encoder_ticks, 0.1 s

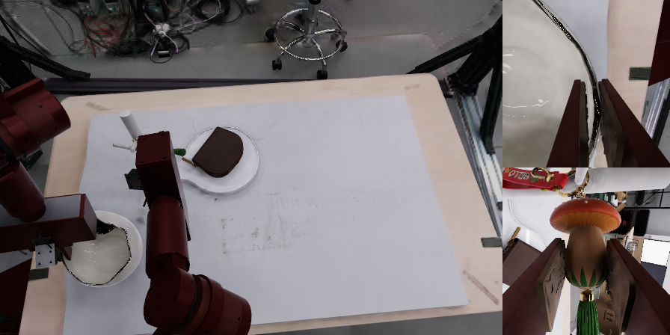R joints 158 -100 -107 -76 50 75 -141, 403 70 225, 21 84 -50, 17 47 87, 22. L joints -58 115 57 -103 32 -16 -140, 173 37 110, -18 -14 -97, -94 30 13, 6. Camera 398 -234 736, 21 37 -90, 88 -48 1
3851,915,835,1185,2621,2896,442,22,1388,3351,2693,877,2413,1863,451,6

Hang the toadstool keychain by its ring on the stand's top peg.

3820,907,875,1228,2631,2875,497,9,1388,3351,2693,877,2413,1863,451,0
